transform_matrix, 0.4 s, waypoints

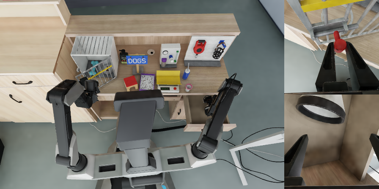R 248 -546 -51, 28 -45 -85, 6 -87 48, 86. L 423 280 116, 73 27 -63, 36 -93 1, 16. Camera -109 -16 997, 46 -3 -89, -10 -100 -2
right matrix: 0.959 0.063 0.277 0.248 0.187 -0.873 -0.450 -0.546 0.213 0.483 -0.849 -0.051; gripper: 0.086
left matrix: 0.585 0.357 0.728 0.423 0.231 -0.934 0.272 0.280 0.778 0.009 -0.629 0.116; gripper: 0.016

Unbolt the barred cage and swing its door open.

right matrix: 0.962 0.062 0.267 0.248 0.180 -0.877 -0.446 -0.546 0.206 0.477 -0.854 -0.050
left matrix: 0.555 0.496 0.668 0.388 0.319 -0.869 0.379 0.233 0.768 0.002 -0.640 0.116; gripper: 0.000
